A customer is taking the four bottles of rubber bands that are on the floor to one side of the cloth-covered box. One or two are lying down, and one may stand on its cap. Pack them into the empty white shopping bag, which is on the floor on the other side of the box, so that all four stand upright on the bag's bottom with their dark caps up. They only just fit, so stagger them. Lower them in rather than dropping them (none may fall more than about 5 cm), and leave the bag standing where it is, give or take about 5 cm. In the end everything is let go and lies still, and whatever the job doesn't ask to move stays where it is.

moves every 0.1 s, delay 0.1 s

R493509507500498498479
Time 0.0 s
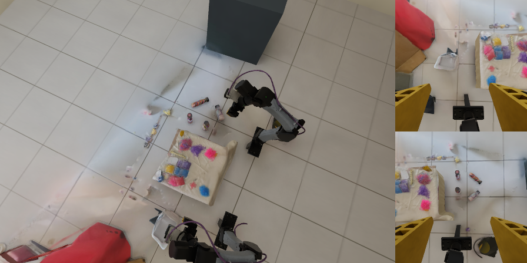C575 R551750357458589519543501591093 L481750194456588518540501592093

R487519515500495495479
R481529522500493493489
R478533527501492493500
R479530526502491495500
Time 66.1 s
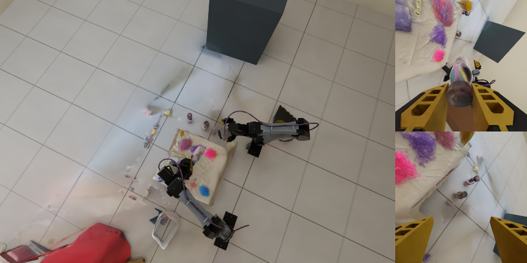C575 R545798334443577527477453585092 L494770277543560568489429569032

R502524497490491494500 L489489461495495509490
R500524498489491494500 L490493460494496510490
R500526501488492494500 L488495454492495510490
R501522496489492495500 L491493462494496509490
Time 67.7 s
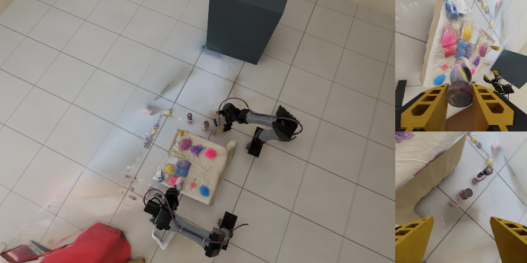C575 R540815351446584502471478593092 L472778236514584552491449585032

R491510495488490506500 L494497461491498509490
R491510495487490507500 L494498460490499509490
R491513500486490507500 L491499455489498510490
R493510495488491506500 L493496462491498509490
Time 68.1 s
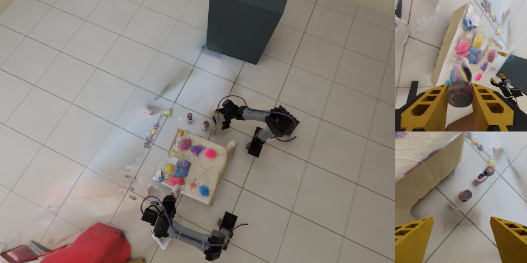C575 R539819355443582496469483594092 L467780225509589546492455589032

R493510494488490507500 L493497461491498509490
R493511494487490508500 L491497461490499510490
R494515498486491509500 L488498456489499511490
R496511493487492507500 L489495463491499510490
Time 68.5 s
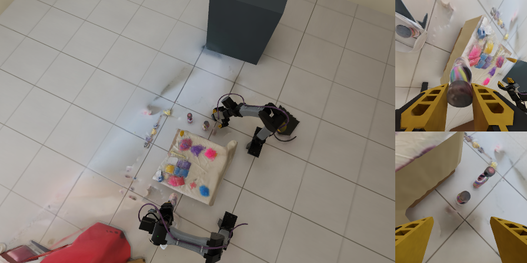C575 R537823359440579489467487593092 L464783214504592539491462592032

R495510492487492508500 L488496463490499511490
R494511493487491510500 L486498462489499511490
R496516496486492510500 L484500456488499512490
R499512491487492508500 L486498463490499511490
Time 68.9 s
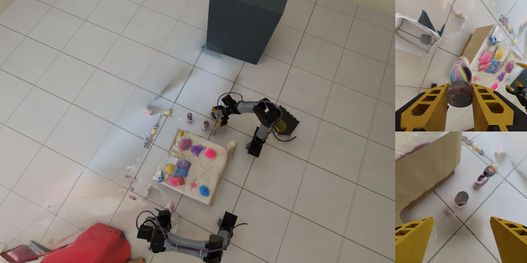C575 R536828362437576484465490593092 L460785204499595531492469595032

R498510490487492509500 L485499462489499510490
R497510491487492511500 L483500462488499511490
R498516493486493511500 L481503456487499511490
R501513489486494509500 L484502463489498509490
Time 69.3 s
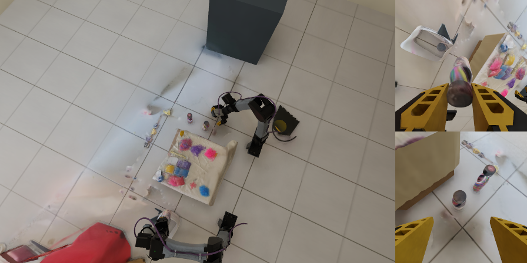C575 R535832365433571479463493593092 L456787193493597523492476597032

R501512488487493510500 L483504462488498509490
R500511489487493512500 L482507461487499509490
R501516491486494512500 L479511455486499509490
R502512488486494510500 L483509461488498507490
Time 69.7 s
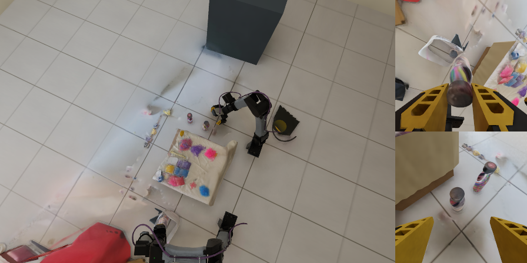C575 R535838368429566475462494592092 L452788184487598516492483598032

R503511486486494511500 L482513461488498506490
R503512487487494513500 L481517461488498505490
R505515487486495513500 L481520459487497505490
R505512484486495511500 L484516463488497505490
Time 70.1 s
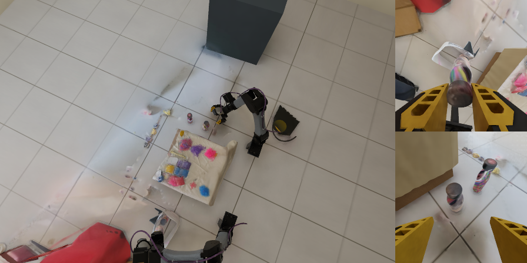C575 R535843370426561471461495592092 L447792174483598508492491599032

R504508484487496511500 L486517471491497504490
R503505484487496511500 L487517479493498504490
R504506483487496510500 L489520483494498503490
R505506482487496509500 L491520484495497502490
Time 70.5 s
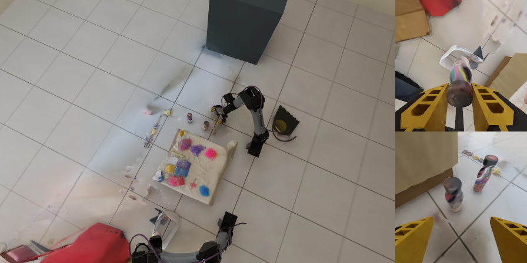C575 R536847371423556469460496592092 L445798167482598503490496599032

R505504481487496508500 L491516484495497502490
R505503481487497508500 L491511485495497503490
R505502481487497507500 L492510486495497503490
R506502481487497507500 L494510487496497502490
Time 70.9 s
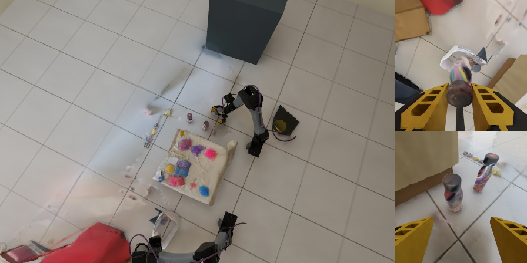C575 R536850371421553468460495591092 L443802165482598502489496599032

R506502481487497507500 L494511486496497502490
R506502481487498507500 L495511486496497502490
R506501480487498506500 L496508488496497502490
R505499480487497506500 L496505490496498502490
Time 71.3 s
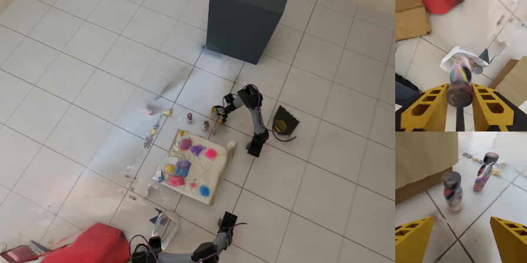C575 R537851372420551468460495591092 L443805164482598502488496599032

R505498480487497505500 L496503491496498502490
R505499480487498505500 L497503491496498502490
R505499479487498505500 L497503491496498502490
R506499478486498504500 L497503491496498502490
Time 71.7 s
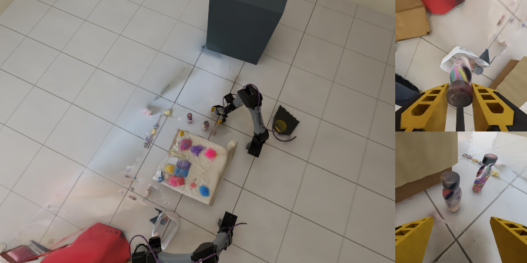C575 R536851373420550468459493591092 L442805164482598502488496599032

R507500477485498504500 L497503491496498502490
R507500477485498504500 L498503491496498501490
R506499477486498504500 L498502491496498501490
R506499478486498504500 L498502491496498501490
R506499478486498504500 L498502491496498501490
R506499477486498504500 L498502491496498502490
R506499477486498504500 L498502491496498502490
R506499477486498504500 L498502491496498501490
R507499477485498503500 L498501491496498502490
R507499477485498503500 L498501491496498502490
